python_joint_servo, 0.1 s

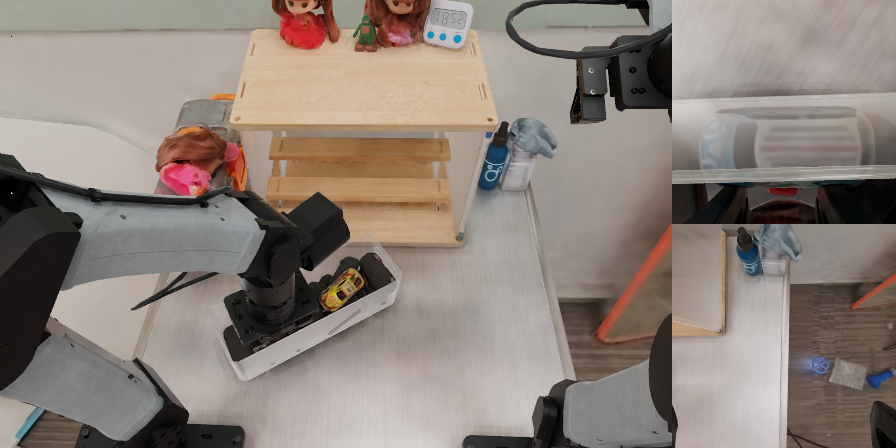R joints -12 77 99 -85 -5 -11, 271 -271 319, 47 0 -88, 1 -100 1, 98. L joints -43 80 38 -46 -8 -74, 165 111 26, 11 9 -99, 52 -85 -2, 35. Camera -158 1 661, 62 4 -78, 4 -100 -2
right.servo_j([-0.210, 1.336, 1.727, -1.484, -0.094, -0.198])
right.gripper.move(0.098)
left.servo_j([-0.744, 1.399, 0.657, -0.805, -0.142, -1.288])
left.gripper.move(0.035)

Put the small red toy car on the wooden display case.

left.servo_j([-0.745, 1.403, 0.656, -0.804, -0.131, -1.290])
left.gripper.move(0.034)
